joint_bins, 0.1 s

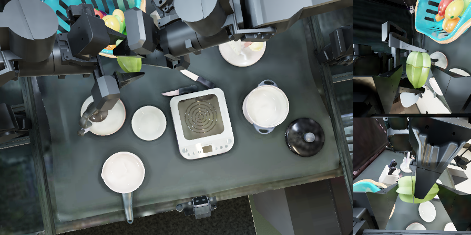R joints 19 71 62 -26 7 -6, -40 -78 242, -1 83 -56, 98 11 15, 71. L joints -13 102 84 -8 0 90, -41 -82 248, -7 -90 -42, 3 42 -91, 61. Camera 125 -28 702, -7 2 -100, 22 97 0

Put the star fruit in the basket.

129 126 128 126 128 128 195 128 126 127 127 128 128 180
